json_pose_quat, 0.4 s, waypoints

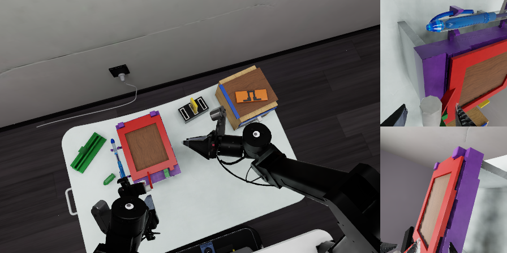R 405 -45 148, 45 87 -19, 28 -34 -90, 24. L 324 104 158, 49 -25 -84, 86 1 50, 44. Camera 303 -3 807, 21 -9 -97, -34 -94 1
{"right": {"position": [0.405, -0.045, 0.148], "rotation": [0.572, -0.771, 0.022, -0.277], "gripper": 0.024}, "left": {"position": [0.324, 0.104, 0.158], "rotation": [0.271, 0.695, 0.659, 0.096], "gripper": 0.044}}

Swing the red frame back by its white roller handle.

{"right": {"position": [0.431, -0.016, 0.122], "rotation": [0.679, -0.676, 0.202, -0.202], "gripper": 0.025}, "left": {"position": [0.326, 0.104, 0.154], "rotation": [0.270, 0.694, 0.660, 0.097], "gripper": 0.009}}
